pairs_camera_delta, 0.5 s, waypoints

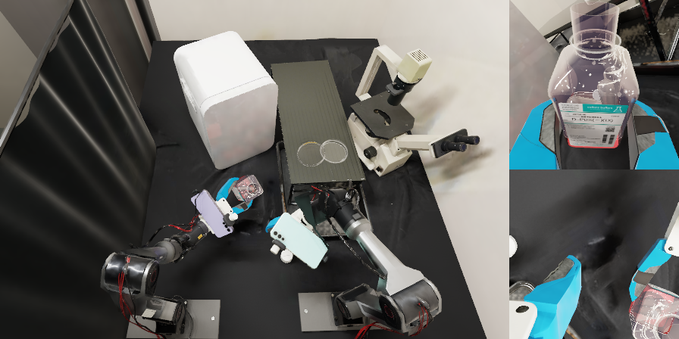R 75 215 954, -44 45 78, -73 -68 -2, 64. L -39 73 1044, 62 -48 62, 53 84 12, 79. Camera 1052, -1 -51 -86

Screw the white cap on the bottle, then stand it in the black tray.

R: position x=+36 y=+65 z=+42 rotation rx=+6.1 ry=+9.9 rz=-33.7 grip=+1 | L: position x=+0 y=+1 z=+1 rotation rx=-0.1 ry=-0.3 rz=+0.1 grip=-40
